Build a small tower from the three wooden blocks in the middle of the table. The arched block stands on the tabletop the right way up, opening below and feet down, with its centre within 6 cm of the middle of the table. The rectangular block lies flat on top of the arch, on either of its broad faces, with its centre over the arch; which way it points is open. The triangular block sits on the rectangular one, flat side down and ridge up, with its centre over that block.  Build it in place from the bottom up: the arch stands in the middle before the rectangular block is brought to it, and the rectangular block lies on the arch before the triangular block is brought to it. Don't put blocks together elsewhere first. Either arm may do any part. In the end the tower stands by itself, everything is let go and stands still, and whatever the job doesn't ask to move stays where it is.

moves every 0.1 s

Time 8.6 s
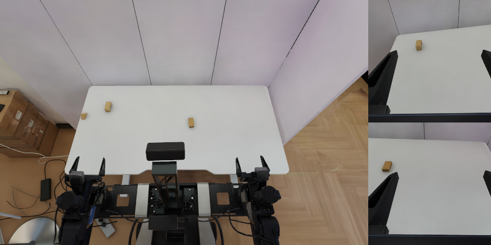C560 R566698323495509599600497506098 L403693320500500600600510500098

L500499507495499500460
L500498514490499500460
L497500526483498500472
L497500534480498500491
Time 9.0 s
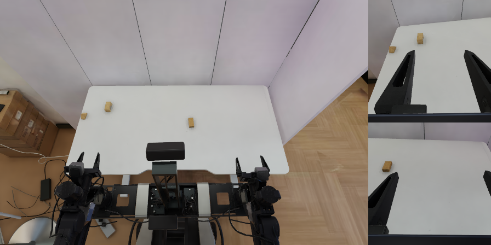C560 R566698323495509599600497506098 L403692327498514599600509501057

L500505538480500500500
L496507539481498500500
L490508532485495500500
L494509532487498500500
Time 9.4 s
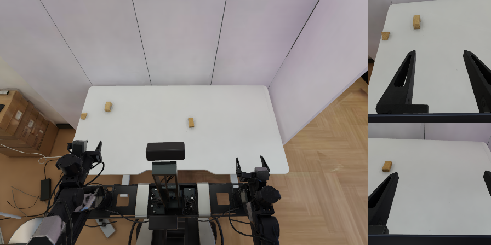C560 R566698323495509599600497506098 L401694340497534594600507500056

L494511534488499500500
L493513537486499500500
L495510524490499500500
L495510524492499500500
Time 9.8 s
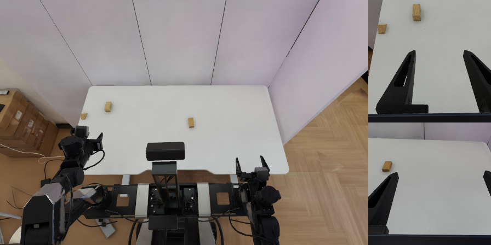C560 R566698323495509599600497506098 L399698351497547588600506500056

L494512529492499500500
L492516536490499499500
L495512523493500499500
L494512523494500500500
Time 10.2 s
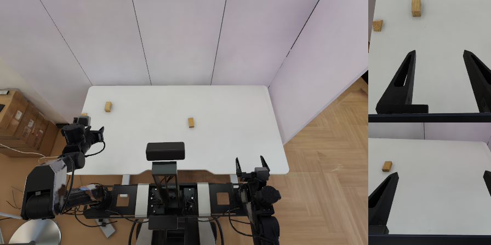C560 R566698323495509599600497506098 L397702361497555583600505500056

L493514528493500500500
L492519535491499500500
L494514522494499500500
L494515521495500500500
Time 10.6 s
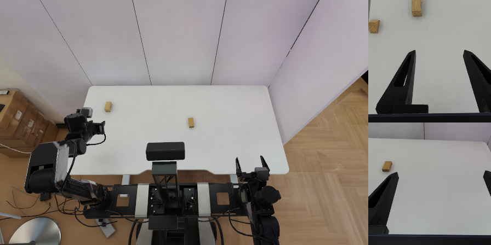C560 R566698323495509599600497506098 L394707371498562579600504500056

L493516527494500500500
L492521534493500499500
L494515522495500499500
L494516520495500500500
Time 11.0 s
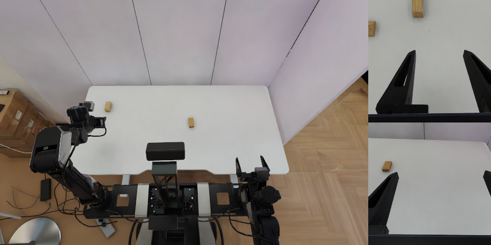C560 R566698323495509599600497506098 L392713381499567574600503499056

L493518525495500500500
L492523532494500500500
L494518520495500500500
L495516521496500500500
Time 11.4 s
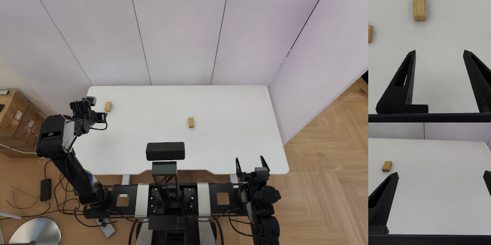C560 R566698323495509599600497506098 L389719390499571570600502499056

L494518526495500500500
L492523532495500500500
L494518520496499500500
L494517520496499500500
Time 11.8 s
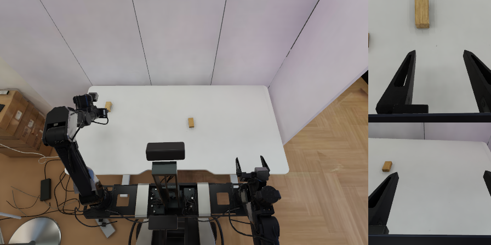C560 R566698323495509599600497506098 L387726399499574567600502499056

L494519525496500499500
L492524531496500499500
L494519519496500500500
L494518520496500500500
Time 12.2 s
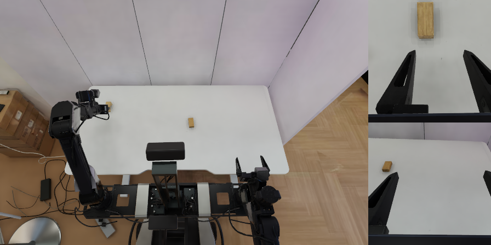C560 R566698323495509599600497506098 L385732408500577563600500499056

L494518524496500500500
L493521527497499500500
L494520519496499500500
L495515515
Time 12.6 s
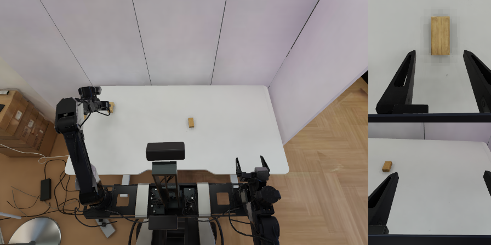C560 R566698323495509599600497506098 L383739417501580560600500499056

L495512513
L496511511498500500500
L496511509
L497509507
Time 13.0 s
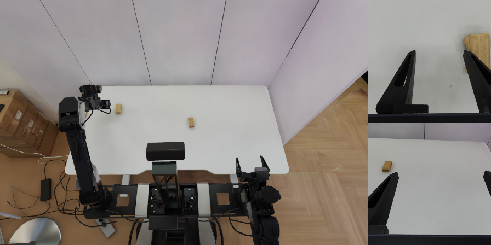C560 R566698323495509599600497506098 L382742421501580559600499499056

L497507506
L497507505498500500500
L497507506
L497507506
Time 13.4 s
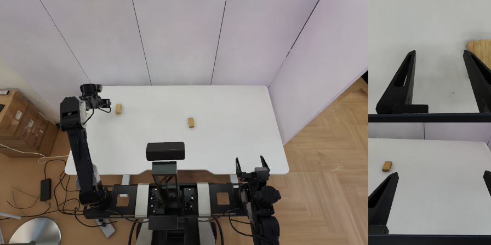C560 R566698323495509599600497506098 L381743424501581559600499499056

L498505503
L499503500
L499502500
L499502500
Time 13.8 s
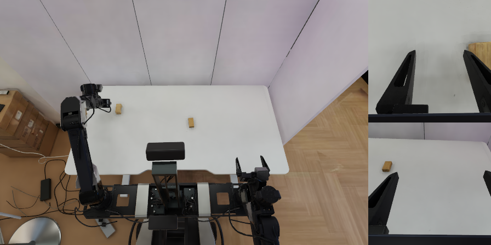C560 R566698323495509599600497506098 L381744424501581559600499499056

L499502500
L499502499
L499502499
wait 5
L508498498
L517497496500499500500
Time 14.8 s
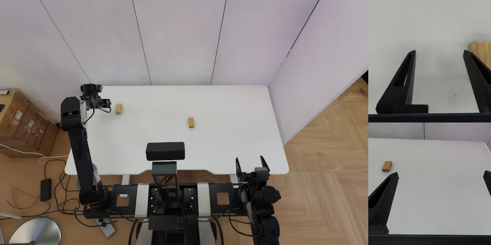C560 R566698323495509599600497506098 L381745424500582558600499500056

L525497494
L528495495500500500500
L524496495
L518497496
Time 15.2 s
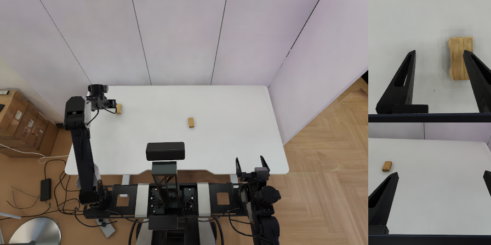C560 R566698323495509599600497506098 L390744422500582557600500501056

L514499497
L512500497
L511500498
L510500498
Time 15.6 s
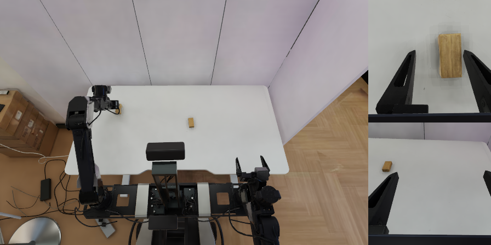C560 R566698323495509599600497506098 L394744421500582557600500501056

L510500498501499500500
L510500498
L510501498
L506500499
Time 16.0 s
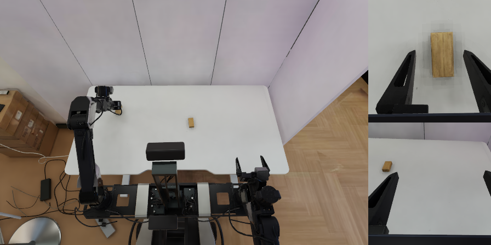C560 R566698323495509599600497506098 L396745421499582558600500501056

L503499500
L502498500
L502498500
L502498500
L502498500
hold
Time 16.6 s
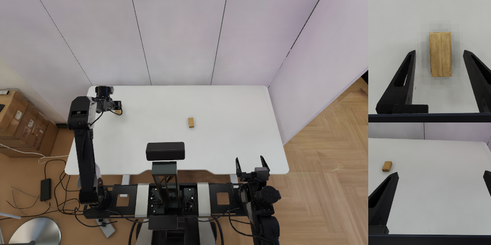C560 R566698323495509599600497506098 L397745421499582558600500502056

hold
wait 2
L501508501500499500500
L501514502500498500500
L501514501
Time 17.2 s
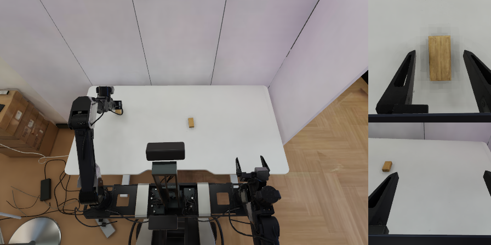C560 R566698323495509599600497506098 L397746422498581559600500503056

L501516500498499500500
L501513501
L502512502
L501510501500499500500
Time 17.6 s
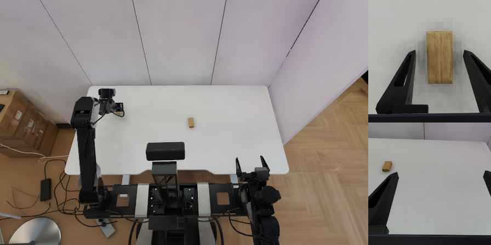C560 R566698323495509599600497506098 L397751422498582558600500504056

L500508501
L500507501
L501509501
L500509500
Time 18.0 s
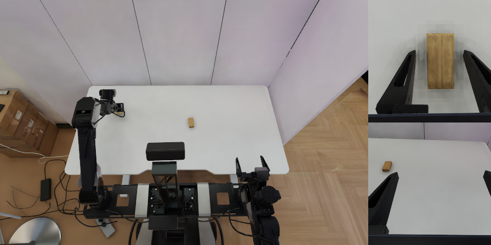C560 R566698323495509599600497506098 L398753422497581558600500505056

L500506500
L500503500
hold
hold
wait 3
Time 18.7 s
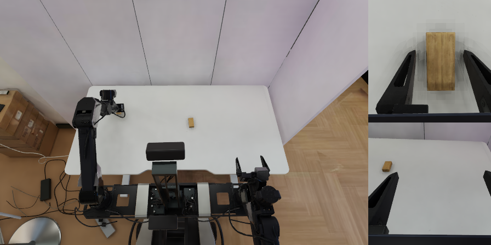C560 R566698323495509599600497506098 L398754422497581558600500505056

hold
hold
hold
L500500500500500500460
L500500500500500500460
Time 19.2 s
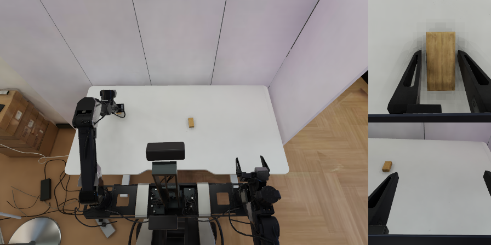C560 R566698323495509599600497506098 L398754422497581558600500505036

L500500500500500500471
L500500500500500500485
L500500500500500500485
L500500500500500500485
L507489498
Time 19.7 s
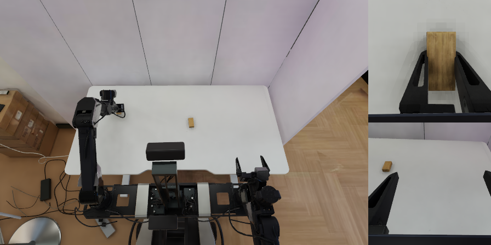C560 R566698323495509599600497506098 L398754422497582558600500505029

L514478495
L526475492
L534478490
L537486486
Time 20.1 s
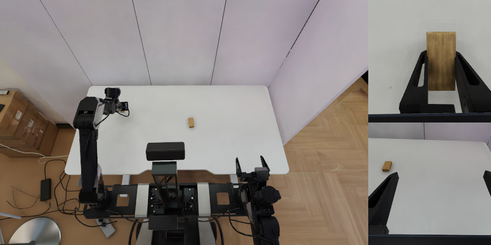C560 R566698323495509599600497506098 L407746420497581559600499506029

L524492490
L523494491
L527494489
L537494486499502500490
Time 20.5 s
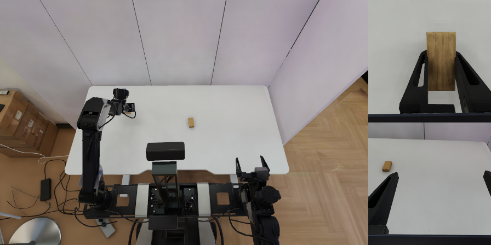C560 R566698323495509599600497506098 L418745416497581558600499506029

L527495490499503500490
L524496491
L527497489
L538497486
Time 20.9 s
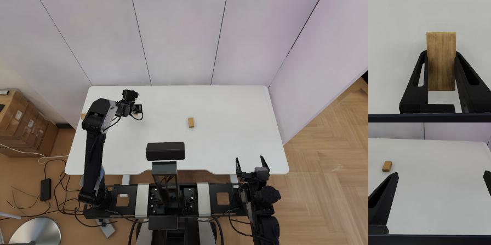C560 R566698323495509599600497506098 L428744413498582558600499505029

L527497490
L524498491500502500490
L527498490
L538498487
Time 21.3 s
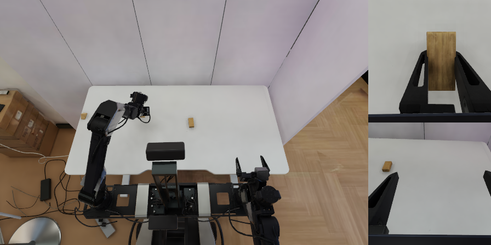C560 R566698323495509599600497506098 L439744409498582557600499505029

L528499490
L525499493501502500490
L527501491
L538501488
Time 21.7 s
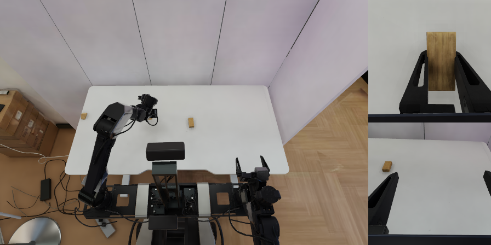C560 R566698323495509599600497506098 L450744406498582558600499504029

L528500491
L525501493500502500490
L527502492
L537503489
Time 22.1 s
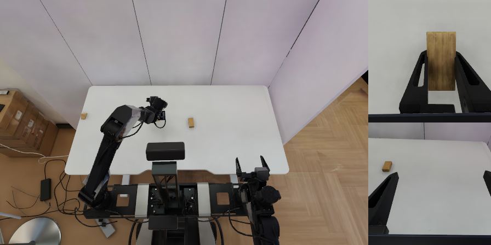C560 R566698323495509599600497506098 L461744403499582557600499503029

L528502491
L526503493500502500490
L526504493
L531505491
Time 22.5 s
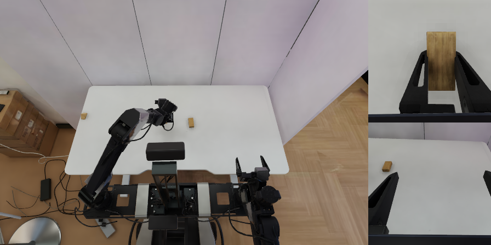C560 R566698323495509599600497506098 L472746400499582557600499502029

L527504491
L520505495
L515505498
L512506499
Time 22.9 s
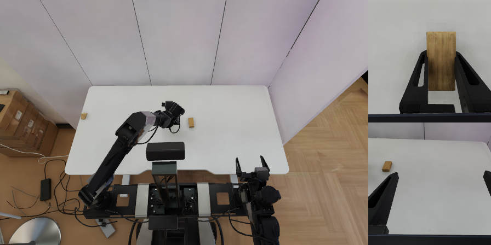C560 R566698323495509599600497506098 L479748399500582557600499502029

L510505498
L509503498
L508503499
L508503499
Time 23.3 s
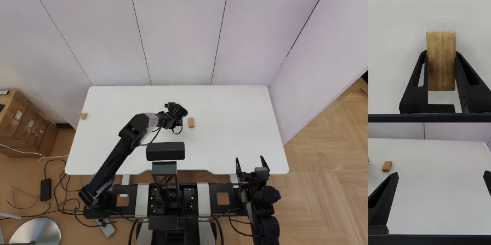C560 R566698323495509599600497506098 L483750398500582557600499501029

L507503499
L507502499
L504501499
L502500500
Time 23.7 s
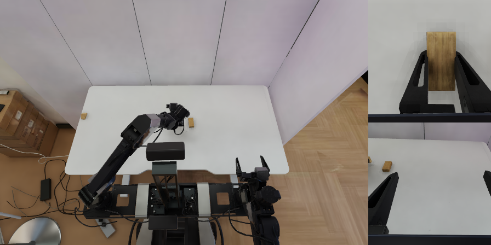C560 R566698323495509599600497506098 L484751398500582557600499501029

hold
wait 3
L500500502
L500502503
L500506503
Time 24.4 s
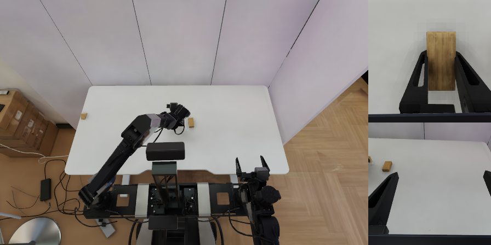C560 R566698323495509599600497506098 L485751398500582557600499501029

L499508502
L499506502
L499504502
L499504502
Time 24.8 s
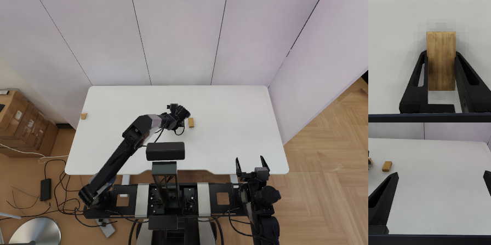C560 R566698323495509599600497506098 L485753398500582557600499501029

L499503501
L499502501
hold
hold
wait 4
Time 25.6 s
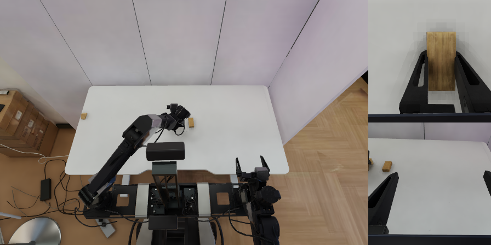C560 R566698323495509599600497506098 L485754399500582557600499502029

R499499506495499501460 L499500500500501500525
R499498512491498501460 L499500500500501500525
R495500523484496501471 L500499500500500500519
R491501530481495501490
